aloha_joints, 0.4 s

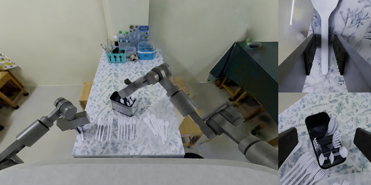R joints 154 -102 -129 -56 34 72 -2, 618 89 248, 46 45 -76, 70 -71 0, 79. L joints -104 -75 127 -94 -21 96 -56, 454 393 17, 0 0 -100, 34 -94 0, 24. Torso joints 359. Base. Head 0 49. Camera 61 2 868, 66 0 -76, 0 -100 0
[-1.809, -1.302, 2.211, -1.637, -0.361, 1.668, -0.986, 0.25, 2.681, -1.778, -2.246, -0.974, 0.587, 1.262, -0.041, 0.84, 0.359, 0.000, 0.000, 0.000, 0.000, 0.849]

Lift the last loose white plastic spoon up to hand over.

[-1.807, -1.305, 2.212, -1.627, -0.357, 1.659, -0.983, 0.00, 2.681, -1.778, -2.246, -0.974, 0.587, 1.262, -0.041, 0.85, 0.359, 0.000, 0.000, 0.000, 0.000, 0.847]
